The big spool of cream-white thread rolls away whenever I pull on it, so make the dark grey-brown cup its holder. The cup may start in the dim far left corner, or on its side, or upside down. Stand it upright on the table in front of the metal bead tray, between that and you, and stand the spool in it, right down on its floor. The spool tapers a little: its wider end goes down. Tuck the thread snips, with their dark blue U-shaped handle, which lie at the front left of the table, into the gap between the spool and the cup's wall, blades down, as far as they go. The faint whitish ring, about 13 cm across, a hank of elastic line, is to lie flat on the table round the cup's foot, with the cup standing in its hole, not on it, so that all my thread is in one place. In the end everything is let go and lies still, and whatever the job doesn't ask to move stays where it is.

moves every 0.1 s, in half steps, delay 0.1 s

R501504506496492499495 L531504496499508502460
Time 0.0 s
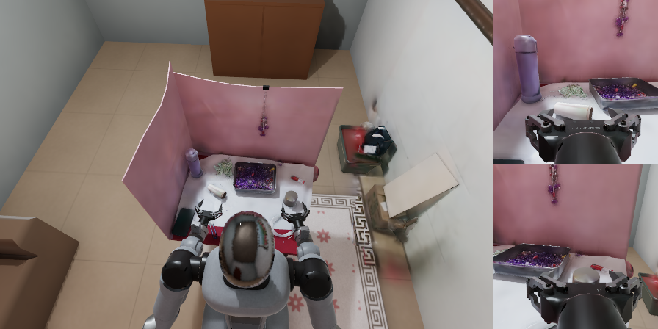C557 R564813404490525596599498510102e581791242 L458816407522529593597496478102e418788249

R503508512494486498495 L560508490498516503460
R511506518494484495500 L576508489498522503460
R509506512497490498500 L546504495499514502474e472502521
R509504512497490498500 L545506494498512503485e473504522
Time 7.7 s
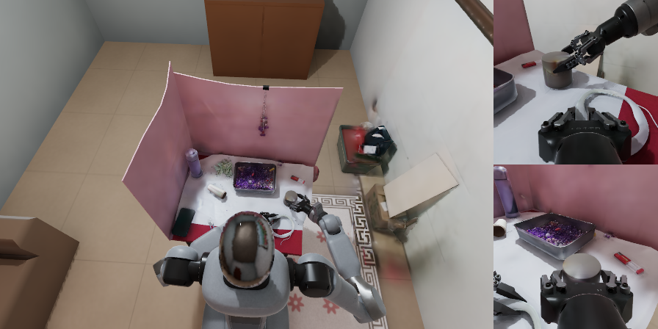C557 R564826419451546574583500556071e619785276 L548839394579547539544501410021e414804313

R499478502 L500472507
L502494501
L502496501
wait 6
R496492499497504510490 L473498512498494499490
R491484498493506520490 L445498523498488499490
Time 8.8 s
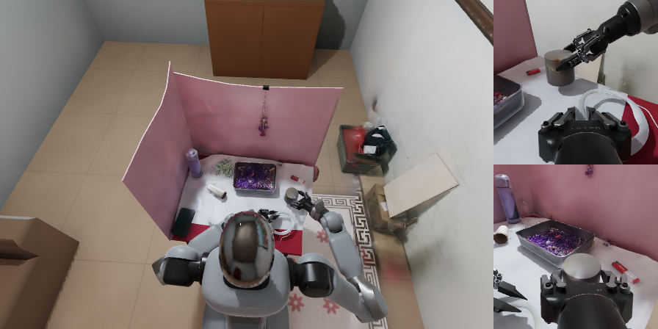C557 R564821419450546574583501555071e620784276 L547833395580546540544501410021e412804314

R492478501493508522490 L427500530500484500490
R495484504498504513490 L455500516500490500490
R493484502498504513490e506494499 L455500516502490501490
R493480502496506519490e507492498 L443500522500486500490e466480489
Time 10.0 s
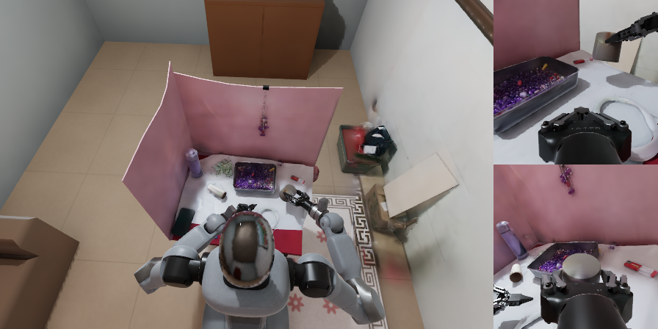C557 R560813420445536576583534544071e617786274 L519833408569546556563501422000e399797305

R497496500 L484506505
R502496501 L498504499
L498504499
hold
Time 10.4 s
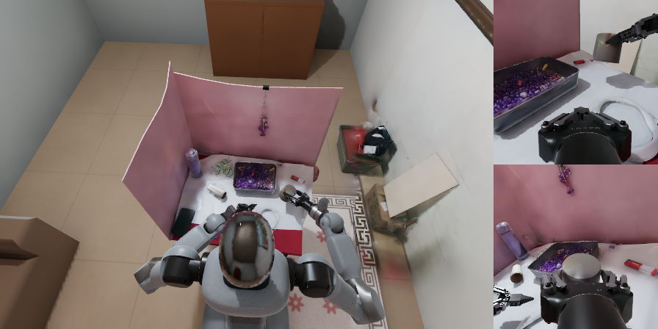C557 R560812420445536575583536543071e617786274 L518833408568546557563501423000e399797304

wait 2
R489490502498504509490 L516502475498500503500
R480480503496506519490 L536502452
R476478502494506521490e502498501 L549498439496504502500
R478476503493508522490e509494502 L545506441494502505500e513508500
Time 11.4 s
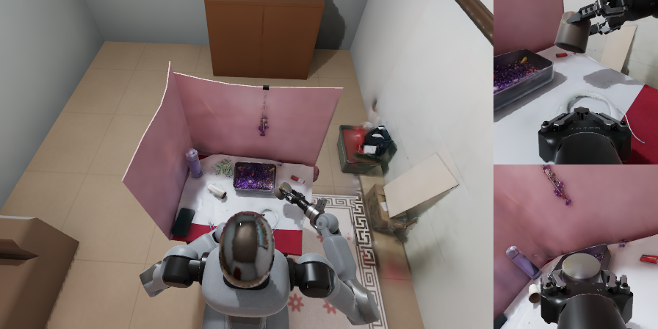C557 R553806420443528578574558533071e614789274 L529836394566552554563500422000e403799303

R478492499488506529490 L488532506495498504500e489492522
R481496498488506529490 L466512522499496502500e469480521
R484500498488506529490e503498500 L444500538503494502500
R489502502487506528490e513488502 L439498537502494501500
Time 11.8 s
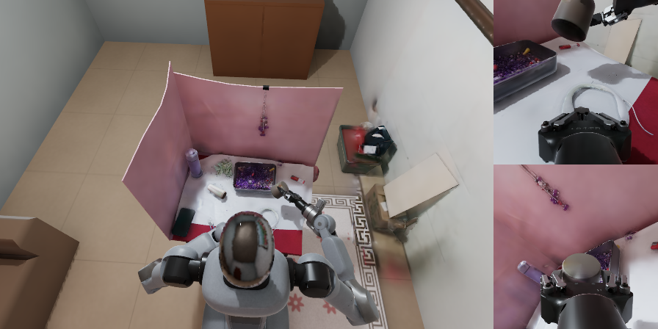C557 R549803420441522578561575525071e613790273 L525841396564555554565500424000e400798305

R493508500491502516490 L455498526
R492502501494502515490 L458500526500496500500e468474516
R490498500492504521490e503498502 L449500531498496499500e461468518
R490500500491504518490e510492503 L447500533
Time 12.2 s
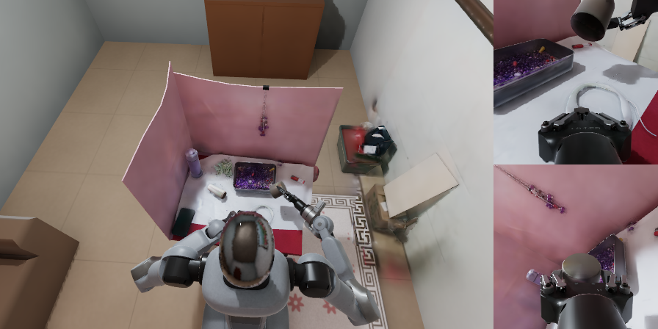C557 R547803420440518578550585518071e614789274 L515841402562555556567499426000e394793306

R491504498490504517490 L450498533502496501500
R490500500489504522490 L445498536502494501500
R492500501491504518490 L453502529e472472511
R490502500490504520490e500500500 L462502521500496500500e475474514
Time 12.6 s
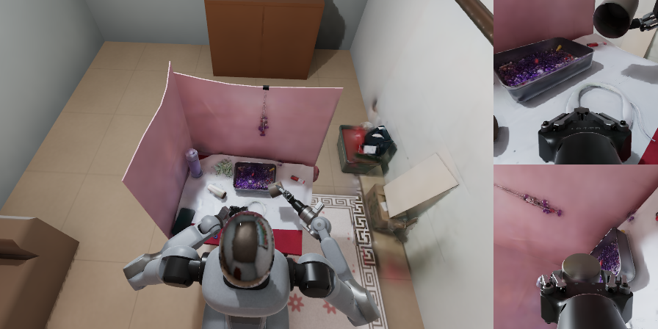C557 R544803420440515579537592511071e614789273 L504840408560555558570500428000e389788307

R488502499488506526490e498500499 L463498522500494500500
R487506498488504526490 L479470514
R487504498488504526490 L498440503
R491506498491504518490 L511436496
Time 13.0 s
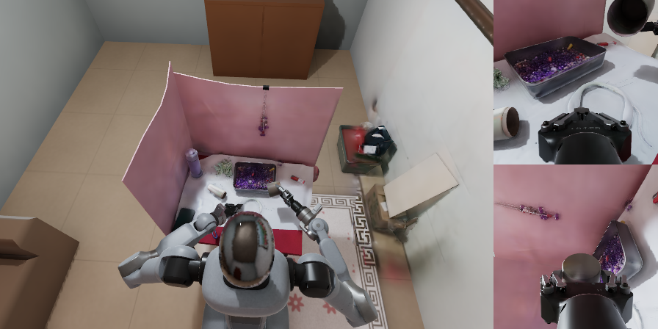C557 R542802420440510580520598502071e612790273 L498838411558556560572500431000e385784308

R487504498490504520490 L510444500503498482540e479476502
R483502500487504528490e487510498 L508452499504492468540e476476485
R476502499485504529490e484512501 L501462496502490464540
R473506500484502528490 L503462492501492463540
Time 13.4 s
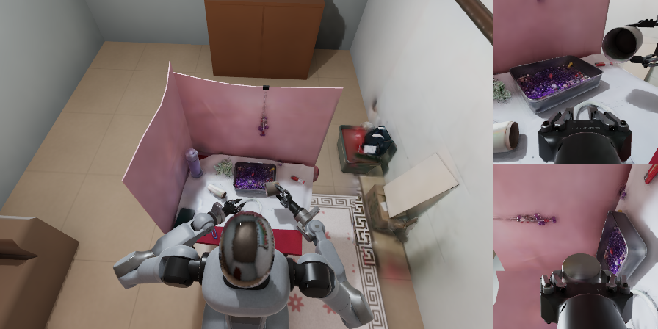C557 R539802419441506580502600494071e608793272 L500826411564544563574490433033e382781307

R466504502484500528490 L501460498502492464540
R462502504484500528490 L501462498502490464540
R456502505484500528490 L502462497501490463530
R454502505483498530490 L502460497502490461517
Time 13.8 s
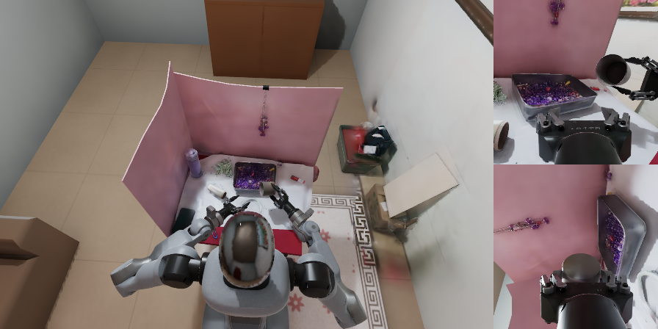C557 R532802419440504580482597482071e603797272 L501817411569525568572470438085e382782299

R452502504484498531490 L501460498503490462507
R454502505484498528490 L502462497502492464500
R456506505485498526490 L502466497501492466500e532528464
R464502505489498522490 L501472498502492471500e533528467
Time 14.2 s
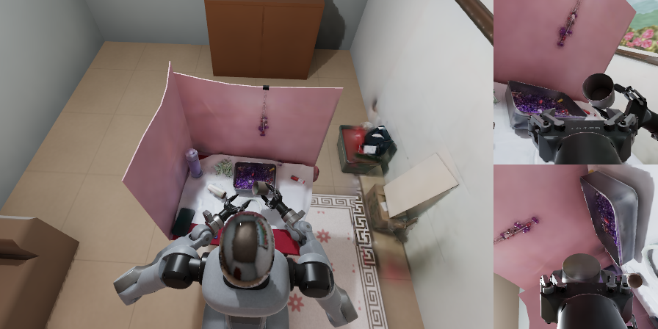C557 R523802420439500579463588471071e596801274 L502809410568505573566452441096e386785293

R469504504490498517490 L501478498500494477500
R482502504494500508490 L499486502500498487500
R486502502495500506490 L502488501501498488500
R486502502496498509490 L502486501501496488500
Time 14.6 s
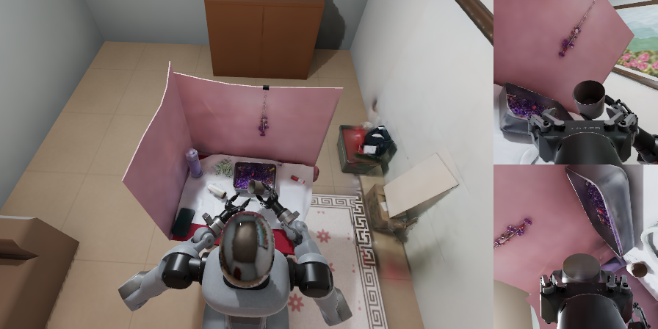C557 R518803420438498579454582465071e592803275 L502804410566495575560444444096e390789288

R483502502494498511490 L502488497501496488500
R483504502494500508490 L502486497501498488500
R483502502494500508490e471512498 L502488497500498487500
R482502501494498511490e468512499 L504488498500498487500
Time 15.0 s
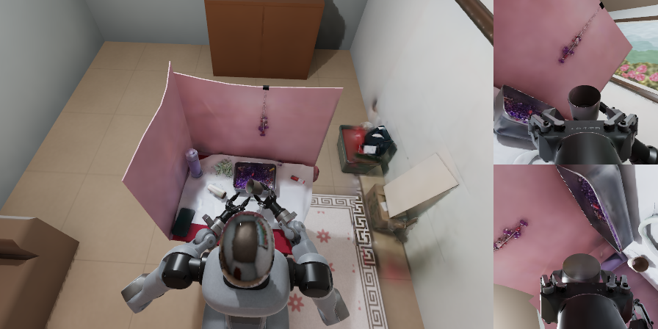C557 R515803420438497578449577462071e590804275 L502801410563489577557439445096e393791287

R492500501497500508490 L504494498500500493500
R499506502
R502504501
hold
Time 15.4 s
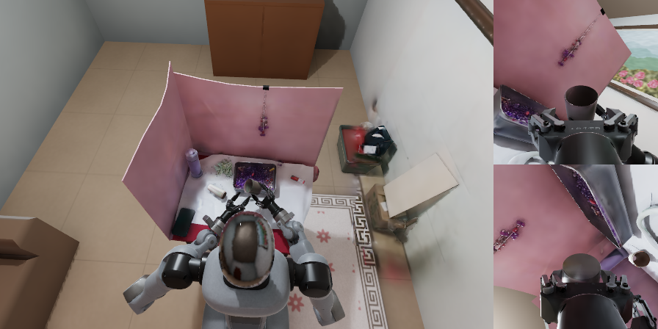C557 R513803420438496578446574461071e586806275 L502800410562486577554437445096e395792286

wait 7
L514496518
L524492531
L526490535
L516496519
L512498514
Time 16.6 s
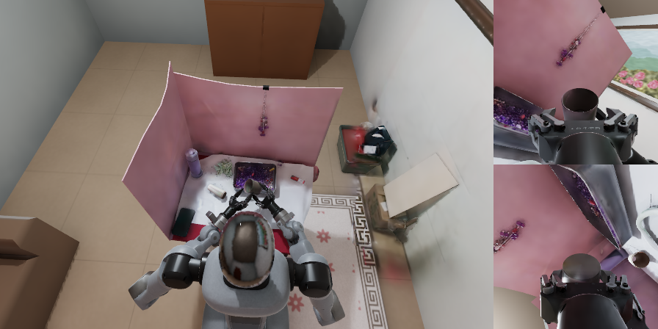C557 R514803420438496578446574460071e586806275 L506799415562486577554437445096e398795290

L514498515
L514496518500498500500
L512498514
L512500511
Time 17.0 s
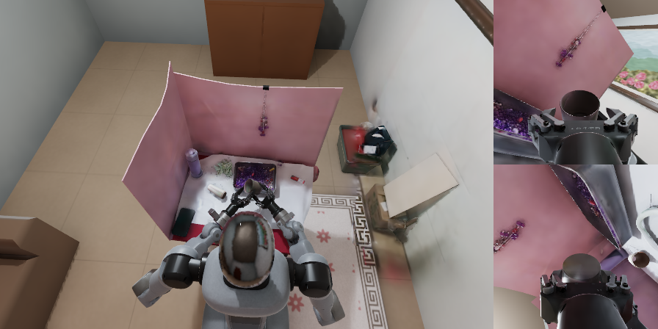C557 R514803420438496578446574460071e586806275 L509798418562485577554437445096e400797293

L509498512
L509498512
L509498512
L505500506500500500460
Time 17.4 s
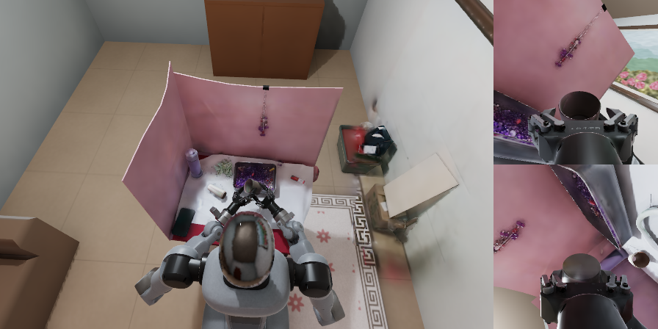C557 R514803420438496578446574460071e586806275 L511797420562485577554437445096e402798294

L503502502500500500460
L503502500500500500460
L504500498500500500460
L504500498500500500460
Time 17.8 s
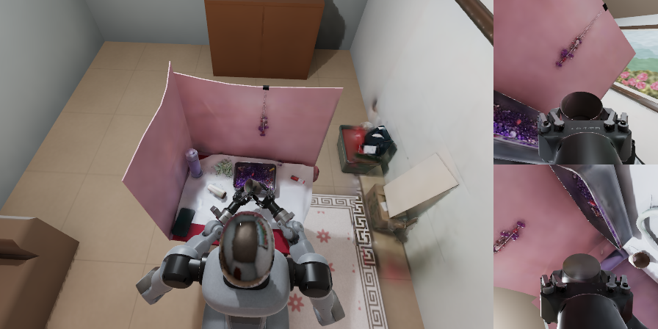C557 R514803421438496578446574461071e586806275 L511797421561486578555437445076e402799295

L502500497500500500460
hold
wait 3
R498500499500500500527
R498500499500500500527
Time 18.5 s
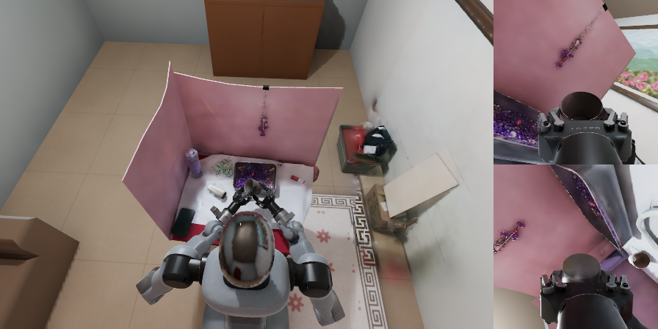C557 R514803421438496578446574461073e586806275 L511797421561486578555437445076e403799295

R500500500500500500524
R502498501500500500508 L496500505
L496500505
L496500505
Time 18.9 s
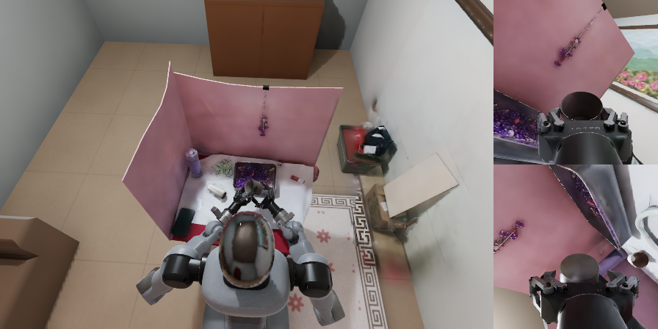C557 R513803420438497578446574460097e586806275 L512797420562485577554436445076e403799295

L496500505
L498500503
R523500480
R543502457
R551508443
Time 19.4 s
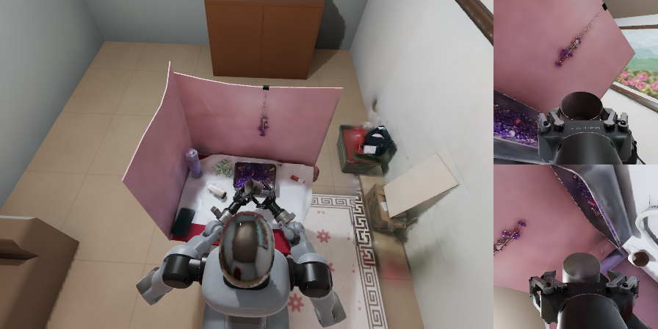C557 R516803418438496578446574461097e588804273 L511797420561485578554437445076e403799295

R547504455504498488500
R545500467510498480500e533472467
R541492486516496472500e534478488 L499516492499502514490
R535494497517496468500 L497530480500504530490
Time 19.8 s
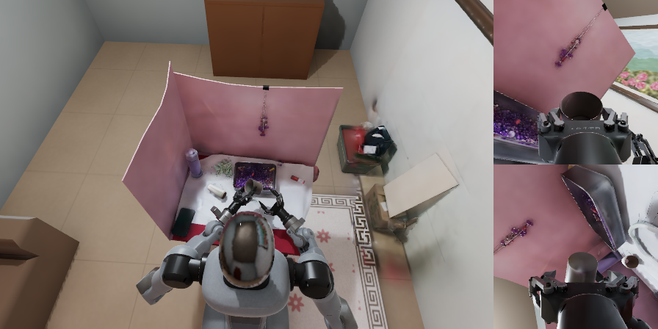C557 R525803410437499577454581464097e595799265 L511798421562487578556438445076e402799295

R535490504518496466500 L500532473499504534490
R533488503518496466500 L504534468497504533490
R533488503518496466500e559466515 L505532466497504533490
R532488504518496466500e565462517 L504532468499504534490
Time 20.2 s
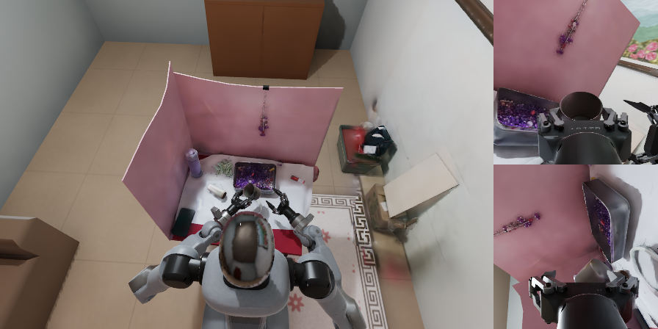C557 R532802410435505576476593473097e603794266 L510805417564503577569453445076e395794296

R530492503518494463500 L504532468499504534490
R530492503518494466500 L503532470497504533490
R532488504518496466500 L505530474497504533490
R532490504518496466500e552456511 L504530478499506534490
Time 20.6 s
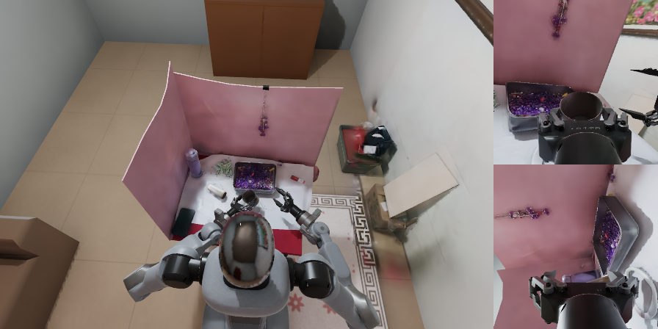C557 R539801411435512575501599485097e613788268 L510813412562521575578471444076e391791297

R529488502517496468500e555450514 L506530482500506530490
R524496501513496472500 L504526488499504524490e508508509
R517494500511496478500 L506524489497502520490e511510506
R510500500506498489500 L505510494500500510490
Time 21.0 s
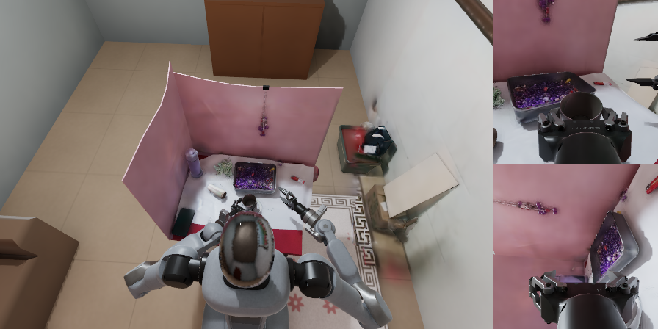C557 R544799412436517575522598497097e621780270 L509820409558535573580488442076e391791300

Re520480507 L505506494501502508490
R500504497e520480507 L504512495499502512490
R500504497 L504512495499502512490
L505510494500502510490
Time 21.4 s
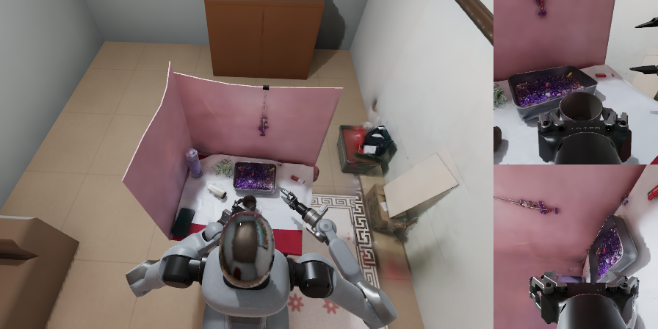C557 R545798412436517575525597499097e624777271 L509823408555540573581495442076e392792302

L505514494499502512490
L506510495500502510490
Re509490504 L505504496e495496516
Re509490504 L504500495e493494512
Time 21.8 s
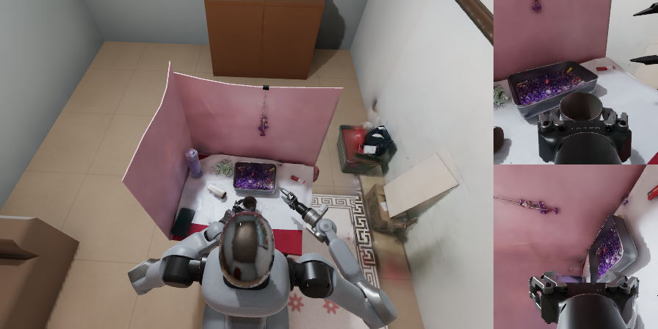C557 R545798412436517575524597499097e624777271 L509825408553544573581501441076e393792303

L502500497
L504500495
L504500495
L504500495
hold
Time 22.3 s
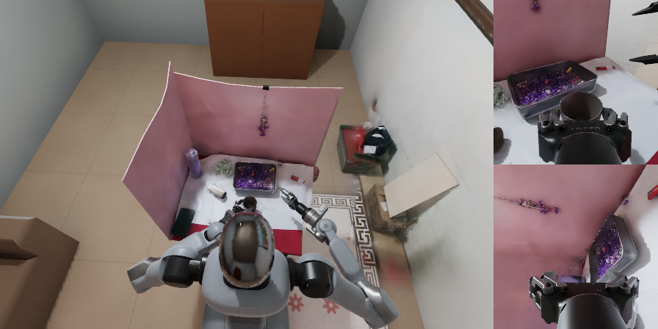C557 R545798412436517575525597499097e625776271 L510825408553544572581501441076e392792305

hold
hold
hold
R495502506508496486471 L504510505
R492502511516492472471 L506520512
